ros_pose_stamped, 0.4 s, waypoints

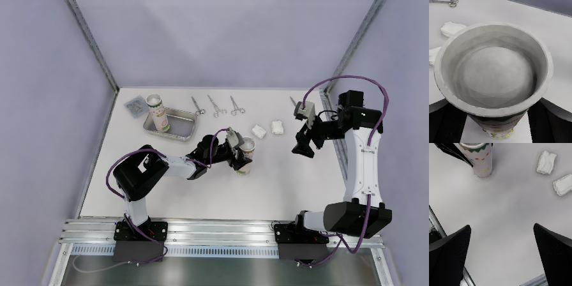R 255 -261 279, 34 63 -69, 89 -45 4, 80. L 285 -101 132, 34 -93 -16, -94 -35 5, 64. Camera -171 16 963, 52 1 -86, 1 -100 -1
right_pose: {position: {x: 0.2550, y: -0.2607, z: 0.2793}, orientation: {x: -0.779, y: -0.490, z: -0.341, w: 0.192}}
right_gripper: {position: 0.0797}
left_pose: {position: {x: 0.2851, y: -0.1008, z: 0.1318}, orientation: {x: 0.635, y: -0.420, z: 0.520, w: 0.387}}
left_gripper: {position: 0.0643}

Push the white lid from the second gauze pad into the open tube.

right_pose: {position: {x: 0.2541, y: -0.2600, z: 0.2798}, orientation: {x: -0.779, y: -0.489, z: -0.341, w: 0.196}}
right_gripper: {position: 0.0796}
left_pose: {position: {x: 0.3206, y: -0.0631, z: 0.1775}, orientation: {x: 0.648, y: -0.335, z: 0.609, w: 0.310}}
left_gripper: {position: 0.0504}
